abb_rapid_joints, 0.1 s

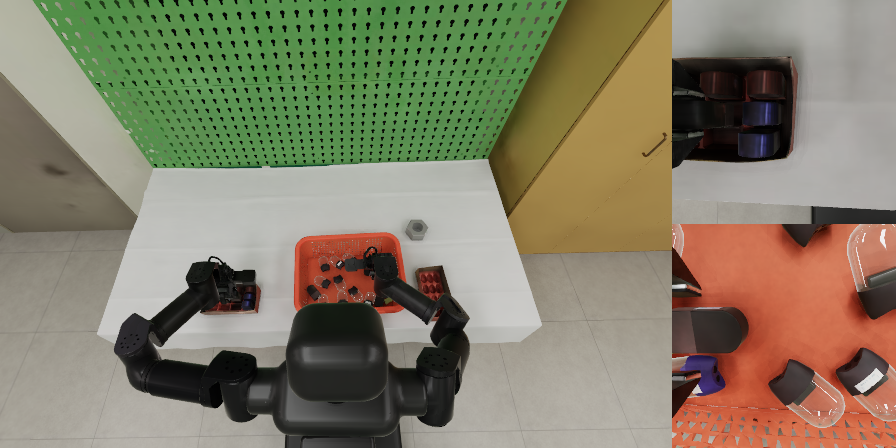R joints -40 -28 66 -87 36 47 65, 521 -140 48, 28 2 -96, 96 6 28, 53. L joints -52 80 -76 -109 -3 30 -68, 383 424 126, 0 -1 -100, -100 -3 0, 22. Camera -89 -21 1403, 53 3 -85, 1 -100 -2
T_ROB_R: MoveAbsJ [-40.0,-27.6,65.5,-87.2,35.5,46.9,64.8], vmax, fine, tool0;
T_ROB_R: g_MoveTo 53.1;
T_ROB_L: MoveAbsJ [-52.3,80.1,-75.5,-108.6,-2.8,29.9,-67.6], vmax, fine, tool0;
T_ROB_L: g_MoveTo 22.2;

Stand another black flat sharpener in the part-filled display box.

T_ROB_R: MoveAbsJ [-39.8,-26.9,65.5,-85.5,35.1,45.9,63.9], vmax, fine, tool0;
T_ROB_R: g_MoveTo 53.5;
T_ROB_L: MoveAbsJ [-51.8,79.4,-76.0,-107.8,-3.1,29.8,-66.6], vmax, fine, tool0;
T_ROB_L: g_MoveTo 0.0;
